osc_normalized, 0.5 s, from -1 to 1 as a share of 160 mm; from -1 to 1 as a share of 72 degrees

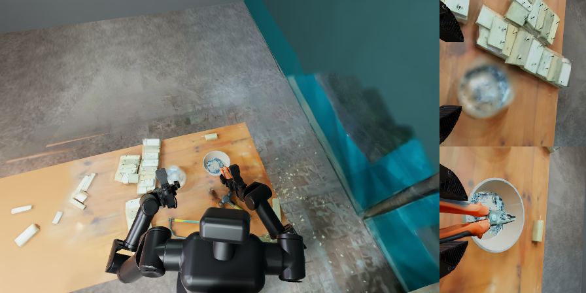R 511 -24 133, 70 31 -65, 41 -91 0, 55. L 402 309 179, 55 24 -80, 40 -92 0, 85. Camera -129 28 1473, 53 0 -85, 3 -100 2

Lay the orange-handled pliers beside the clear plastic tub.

[0.400, -0.445, -0.434, 0.001, -0.001, -0.110, 0.73, 0.000, 0.000, 0.000, 0.000, 0.000, 0.000, -0.62]
